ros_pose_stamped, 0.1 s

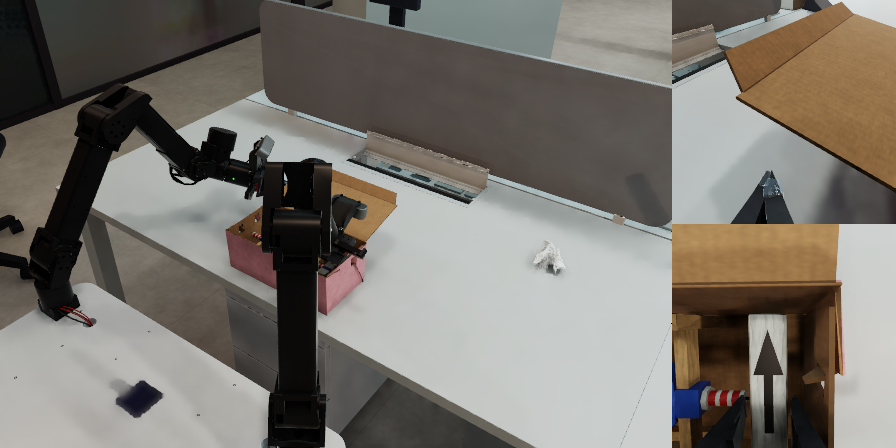R 356 -106 80, 38 0 -92, -2 -100 0, 26. L 512 138 85, 47 -85 -24, -87 -49 0, 0. Camera -411 -663 833, 67 48 -57, 58 -81 0
right_pose: {position: {x: 0.3559, y: -0.1065, z: 0.0804}, orientation: {x: -0.981, y: 0.008, z: -0.196, w: 0.001}}
right_gripper: {position: 0.0261}
left_pose: {position: {x: 0.5123, y: 0.1384, z: 0.0855}, orientation: {x: 0.679, y: -0.398, z: 0.532, w: 0.312}}
left_gripper: {position: 0.0000}

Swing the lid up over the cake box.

right_pose: {position: {x: 0.3554, y: -0.1066, z: 0.0831}, orientation: {x: -0.981, y: 0.006, z: -0.196, w: 0.001}}
left_pose: {position: {x: 0.5124, y: 0.1384, z: 0.0855}, orientation: {x: 0.679, y: -0.398, z: 0.532, w: 0.312}}
